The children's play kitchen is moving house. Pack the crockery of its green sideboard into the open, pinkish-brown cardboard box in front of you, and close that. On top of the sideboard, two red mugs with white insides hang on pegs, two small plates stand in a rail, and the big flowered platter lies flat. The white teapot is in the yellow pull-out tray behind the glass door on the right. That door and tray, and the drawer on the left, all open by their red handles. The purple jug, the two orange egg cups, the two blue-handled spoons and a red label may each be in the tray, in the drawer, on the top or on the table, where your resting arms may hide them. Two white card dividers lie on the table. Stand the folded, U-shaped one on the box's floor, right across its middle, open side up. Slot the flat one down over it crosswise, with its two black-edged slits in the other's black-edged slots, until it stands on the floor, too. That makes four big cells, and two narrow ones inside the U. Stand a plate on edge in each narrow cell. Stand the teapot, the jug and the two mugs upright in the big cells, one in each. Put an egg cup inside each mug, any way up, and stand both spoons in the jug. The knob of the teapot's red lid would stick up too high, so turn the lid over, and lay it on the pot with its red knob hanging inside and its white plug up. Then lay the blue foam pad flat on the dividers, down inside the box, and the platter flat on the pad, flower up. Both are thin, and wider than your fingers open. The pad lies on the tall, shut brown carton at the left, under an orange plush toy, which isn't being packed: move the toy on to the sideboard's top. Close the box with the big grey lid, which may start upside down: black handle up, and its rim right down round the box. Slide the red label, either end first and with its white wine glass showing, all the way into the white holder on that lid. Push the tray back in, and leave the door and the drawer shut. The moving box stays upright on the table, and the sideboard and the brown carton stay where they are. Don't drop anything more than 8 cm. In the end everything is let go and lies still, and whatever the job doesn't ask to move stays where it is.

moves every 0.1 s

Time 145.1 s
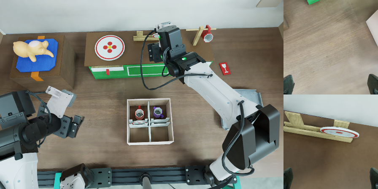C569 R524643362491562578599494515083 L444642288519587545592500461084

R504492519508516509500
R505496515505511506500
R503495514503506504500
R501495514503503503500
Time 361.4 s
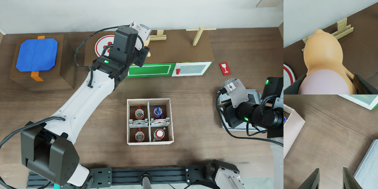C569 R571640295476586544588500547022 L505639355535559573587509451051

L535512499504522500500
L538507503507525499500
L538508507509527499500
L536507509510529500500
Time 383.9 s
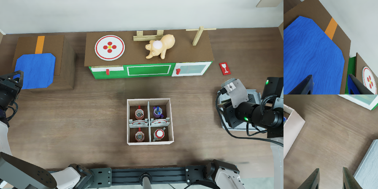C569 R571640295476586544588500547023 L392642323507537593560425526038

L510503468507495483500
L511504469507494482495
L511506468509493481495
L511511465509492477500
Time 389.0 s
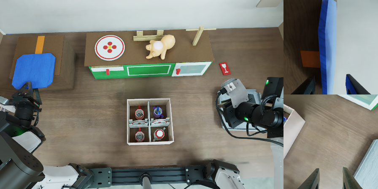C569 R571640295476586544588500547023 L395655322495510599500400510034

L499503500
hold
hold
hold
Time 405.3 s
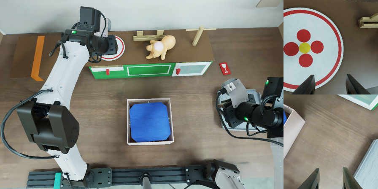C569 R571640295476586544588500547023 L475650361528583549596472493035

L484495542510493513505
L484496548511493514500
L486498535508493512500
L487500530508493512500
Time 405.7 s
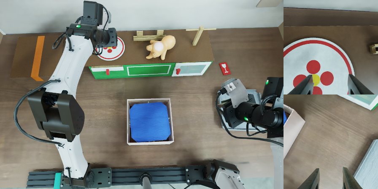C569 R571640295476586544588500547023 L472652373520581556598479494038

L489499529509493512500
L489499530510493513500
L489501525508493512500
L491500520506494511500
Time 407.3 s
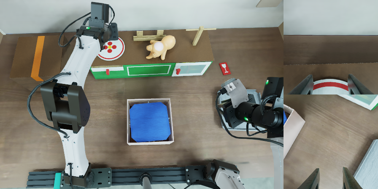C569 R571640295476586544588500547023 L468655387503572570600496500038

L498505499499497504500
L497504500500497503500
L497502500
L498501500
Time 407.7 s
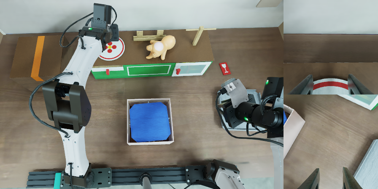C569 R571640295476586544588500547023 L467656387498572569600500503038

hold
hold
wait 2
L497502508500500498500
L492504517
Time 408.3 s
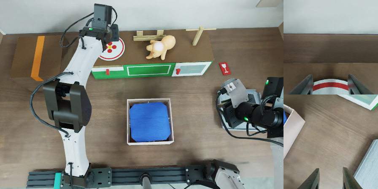C569 R571640295476586544588500547023 L467657388498572569600500503038

L492506519
L493504516
L492502510502500498500
L493502507503500498500
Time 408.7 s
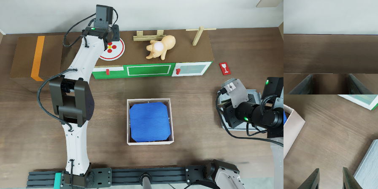C569 R571640295476586544588500547023 L467662392498572569600500503038

L494502504
L494504500
L499503494
L504505488498501499500
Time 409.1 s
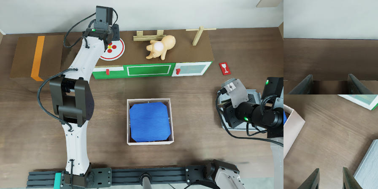C569 R571640295476586544588500547023 L467662393498570572600499504038

L505506480496502499500
L503507473494501499500
L503507469492501499500
L504508467491501499500
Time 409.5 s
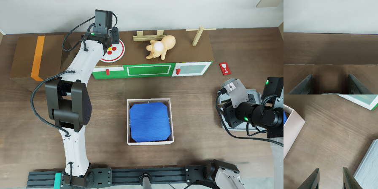C569 R571640295476586544588500547023 L467662388498571570600499504039

L504508466490501499500
L504508465490501499500
L504509464489501499500
L504510463489502499500
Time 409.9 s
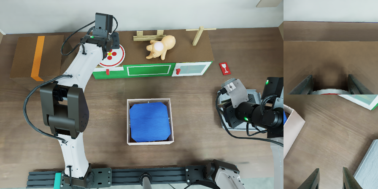C569 R571640295476586544588500547023 L468662380498575567600499504039

L504510463489501498500
L504511464489501498500
L504511471490501498500
L504511478492502499500
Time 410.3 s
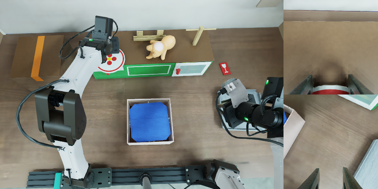C569 R571640295476586544588500547023 L468661373498578563600499504039

L503512483493502499500
L503512485493502499500
L503512486493502499500
L503512486493502499500
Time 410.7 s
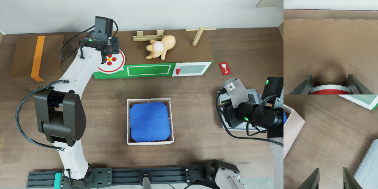C569 R571640295476586544588500547023 L468661372498578563600499504039

L503511486493502499500
L504499495498502498500
L505486505502501497500
L505487505502501498500
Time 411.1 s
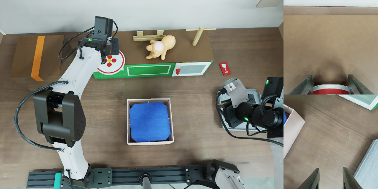C569 R571640295476586544588500547023 L468661371498579561600499504039

L505487505502501498500
L505488507503501498500
L504488507504501498500
L504488507504501498500
L504489506503501498500
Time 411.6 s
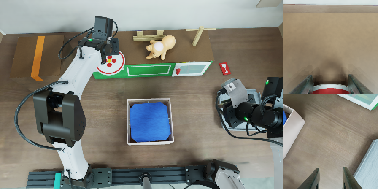C569 R571640295476586544588500547023 L468661370499580560600499503039

L504489506503501498500
L503489506503501498500
L501490506503500499500
L499492505
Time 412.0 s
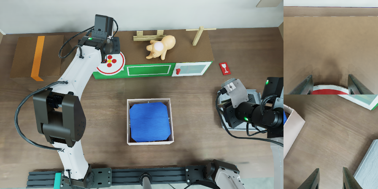C569 R571640295476586544588500547023 L470659371501579561600497502039

L498495504
L497498502
L497499501
L497501501
L498500501
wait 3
L500487506504500499500
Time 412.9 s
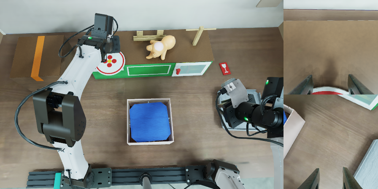C569 R571640295476586544588500547023 L470658372502579562600497502039

L502474512507500499500
L500470511509497492500
L498473506509495485500
L498481493507494479500
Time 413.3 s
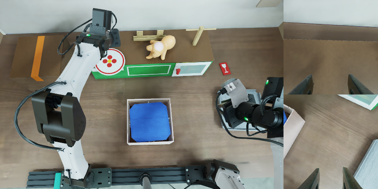C569 R571640295476586544588500547023 L471652376505572569599489504039

L495483482506493476500
L494481470506493474500
L495477465507494473500
L495480458507494472500
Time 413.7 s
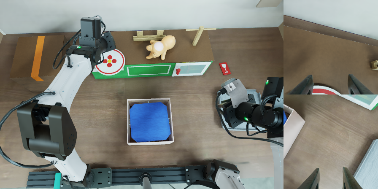C569 R571640295476586544588500547023 L468649370516564575593465510039

L495486454506494472500
L495492450505495473500
L495495449504495474500
L497496461502497480500
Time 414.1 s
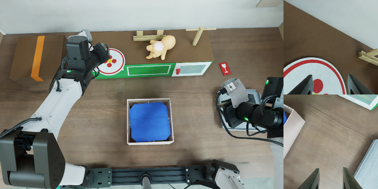C569 R571640295476586544588500547023 L466647357525553581580442513039

L497498461503497480500
L496499458504496479500
L496502461502497483500
L496501461503497481496
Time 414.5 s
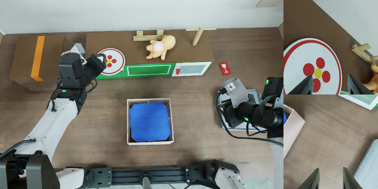C569 R571640295476586544588500547023 L464648347530544584568428514038

L495503459505496479500
L496505464502497483500
L497507465501497482500
L497507463504497480500
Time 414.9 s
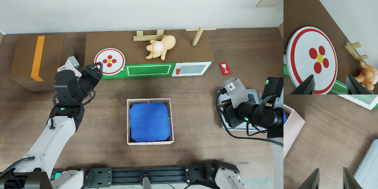C569 R571640295476586544588500547023 L462648337533533588553416512035

L496513460504496476500
L497516461503495474500
L499520468502495473500
L499522474501495473500
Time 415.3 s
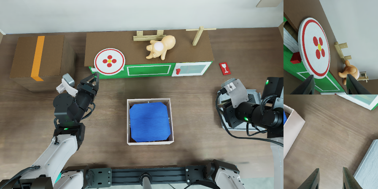C569 R571640295476586544588500547023 L461650328533515593530405504035

L501527484500495473500
L503534490497496473500
L502531492494497480500
L502525496491498487500
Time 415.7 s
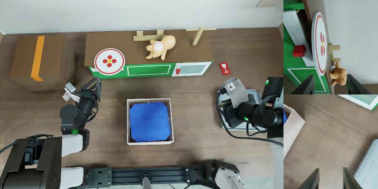C569 R571640295476586544588500547023 L461657327532505595507400503035

L503514499494498494500
L504509501497499497500
L503506503498499499500
L502502505
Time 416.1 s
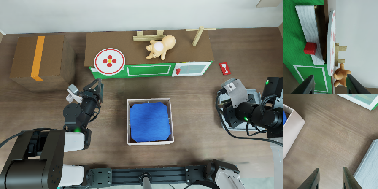C569 R571640295476586544588500547023 L462661328532509594503400508035

L502501506500499500500
L502503505499499500500
L502501503
hold
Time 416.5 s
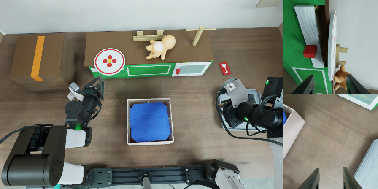C569 R571640295476586544588500547023 L463661330531510595503400509035

hold
hold
L501499498
hold
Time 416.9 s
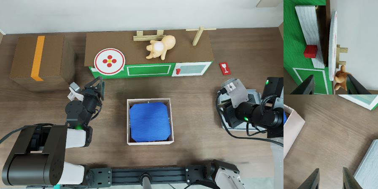C569 R571640295476586544588500547023 L463661330531510595503400509035

hold
hold
hold
hold
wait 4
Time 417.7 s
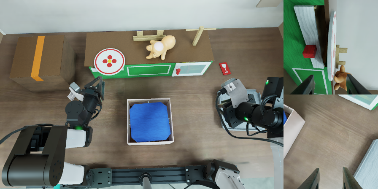C569 R571640295476586544588500547023 L463661330531509595503400509035

hold
hold
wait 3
L502500508
L504500514
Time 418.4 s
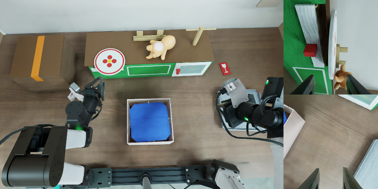C569 R571640295476586544588500547023 L464661330531510595503400509035

L504500515500500501500
L503501518
L502503518
L502504519
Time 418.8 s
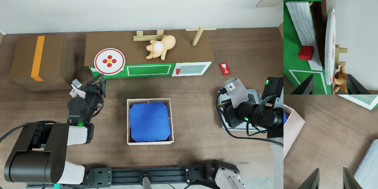C569 R571640295476586544588500547023 L465661334531510594503400509035

L501503515
L501504514
L501504514
L502504515
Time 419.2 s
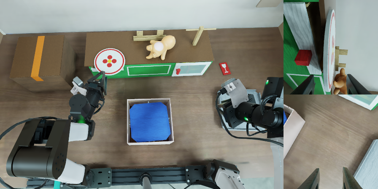C569 R571640295476586544588500547023 L466661336531510595503400509035

L502504515
L502504513
L501503511
L500504508
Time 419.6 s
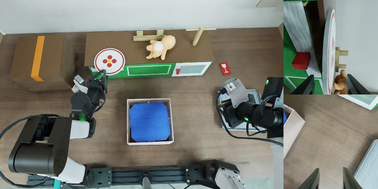C569 R571640295476586544588500547023 L466661338531510595503400509035

L499503508
L500503507
L500503507
L499503505
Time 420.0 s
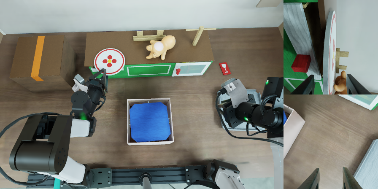C569 R571640295476586544588500547023 L466662339531510595503400509035

L500502503
L500501502
hold
hold
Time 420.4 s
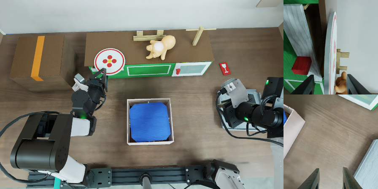C569 R571640295476586544588500547023 L466662340531510595504401509035

hold
hold
L500500500500500500464
L500500500500500500464
L500500500500500500489
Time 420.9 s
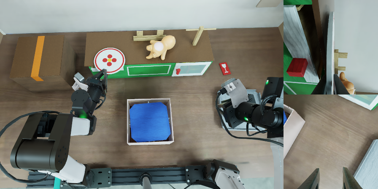C569 R571640295476586544588500547023 L466661341531509595504400508005

L500504497498500500495
L500505497498500500495
L500505497498500500495
L500505497
L500505497
L500504497
L500504497
L500503497
L500503497
L500503498
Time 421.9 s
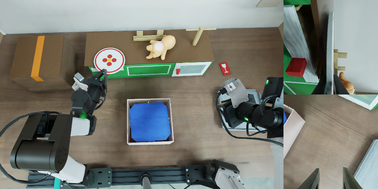C569 R571640295476586544588500547023 L466660341531508595504400508005

L500503498
L500503498
L500503499
L500504499
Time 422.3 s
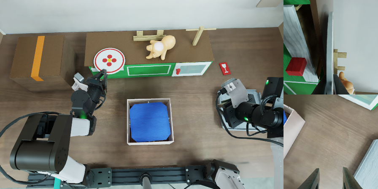C569 R571640295476586544588500547023 L466660340531508595504400507005

L500503499
L500504499
L500503499
L500492499502500500495
L500481499505500499495
L499468499505502500495
L499456500505503500496
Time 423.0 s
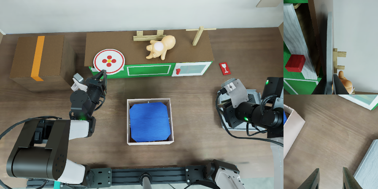C569 R571640295476586544588500547023 L466659339531511595504401510005

L503453497505511501496
L508453496507518502496
L516453490508524503496
L525452483510529503496
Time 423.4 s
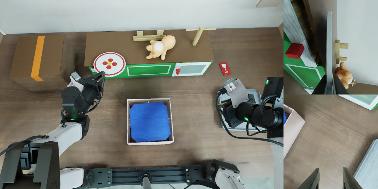C569 R571640295476586544588500547023 L467656334542519589507402518005

L532453475511531503496
L534453471512530502496
L527455480513523502496
L526457479514522502496
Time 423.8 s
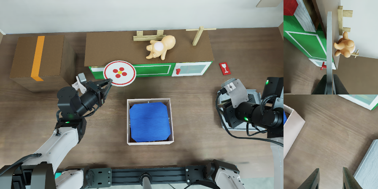C569 R571640295476586544588500547023 L475654324563523574511403520005

L527460475514521502496
L527459476515520502496
L528462472514521502496
L530469468512522502496
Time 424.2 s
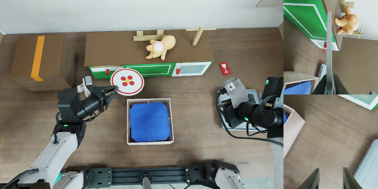C569 R571640295476586544588500547023 L483653315575525562516403520005

L527469471513521501496
L527470471514521501496
L528474469513522501496
L525474472513520500496
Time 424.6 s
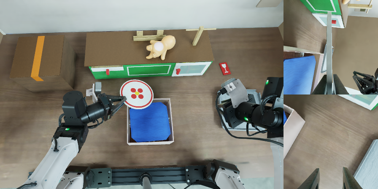C569 R571640295476586544588500547023 L491653304585527546521404518005

L525476472513521499496
L525479470512523499496
L520478478512519499496
L519478482514521498496
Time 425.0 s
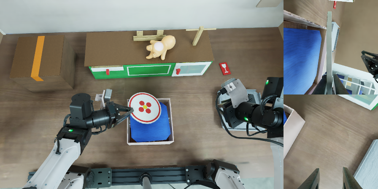C569 R571640295476586544588500547023 L497657293591530528526405518005

L518479485514522498496
L516475491515519497496
L514474499518520495496
L512475502517521495496
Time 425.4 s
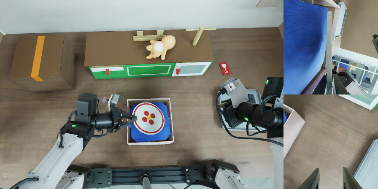C569 R571640295476586544588500547023 L500661286594534510532407518005

L511477504516519495496
L510475510520514493496
L508475513521509492496
L507478513517506492496
